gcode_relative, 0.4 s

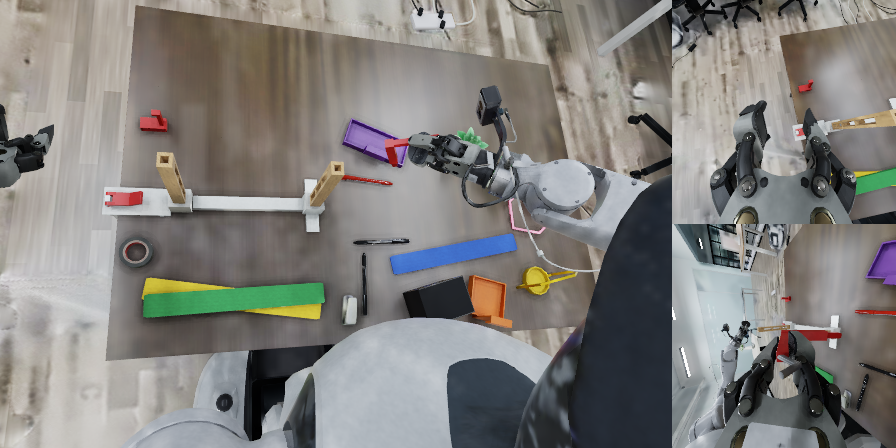R 438 -108 297, 52 74 -42, -3 -48 -88, 11. L 434 490 270, 82 -16 -56, -19 -98 0, 47. Camera 141 208 875, 24 -26 -94, -6 -96 26

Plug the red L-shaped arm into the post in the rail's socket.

T1 G91 G1 X-19.6 Y47.0 Z43.2 A16.1 B-1.0 C0.8 S0.0
T2 G91 G1 X0.0 Y0.0 Z0.0 A0.0 B0.0 C0.0 S46.9
